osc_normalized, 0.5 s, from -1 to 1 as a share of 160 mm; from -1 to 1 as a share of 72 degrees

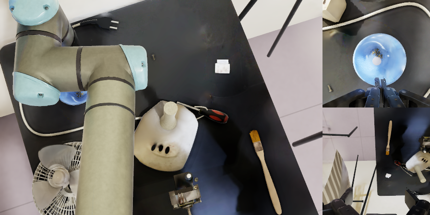R 379 -288 430, 48 -1 -88, -1 100 -1, 88. L 784 164 74, 0 0 -100, 35 93 0, 4. Camera 436 41 968, 21 -6 -98, -26 -97 0

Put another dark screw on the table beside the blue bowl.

[0.000, 0.000, 0.000, 0.000, 0.000, 0.000, -1.00, -0.030, -0.301, -0.003, 0.007, 0.024, 0.411, 0.99]
